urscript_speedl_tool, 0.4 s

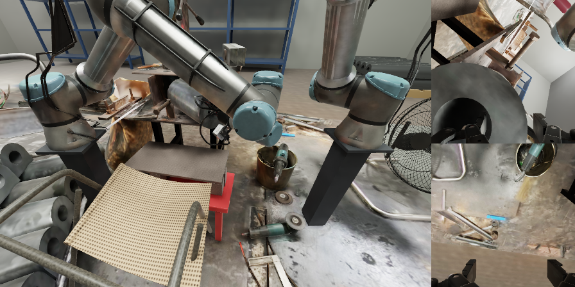R 600 -67 934, 0 87 50, -100 0 1, 88. L -37 248 648, -62 0 78, -49 -78 -39, 62. Camera 368, 0 56 83, 100 0 0

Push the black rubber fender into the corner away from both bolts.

speedl(in_tool([0.000, 0.000, 0.000, 0.00, 0.00, 0.00]), a=5) # right
rq_move(0) # right
speedl(in_tool([0.016, -0.032, -0.057, 0.48, -0.61, 0.68]), a=5) # left
rq_move(88) # left
